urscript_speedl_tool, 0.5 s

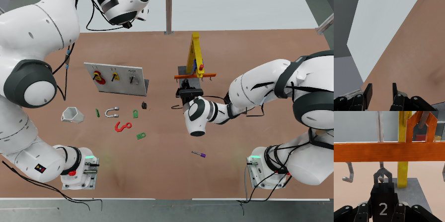R 105 823 480, -7 33 94, 100 1 7, 35. L -269 588 755, -50 70 50, 49 71 -50, 38. Camera 935, -1 93 36, 100 1 0

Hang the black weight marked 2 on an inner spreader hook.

speedl(in_tool([-0.003, 0.000, 0.017, 0.00, 0.25, 0.00]), a=5) # right
rq_move(255) # right
speedl(in_tool([0.000, 0.000, 0.000, 0.00, 0.00, 0.00]), a=5) # left
rq_move(147) # left
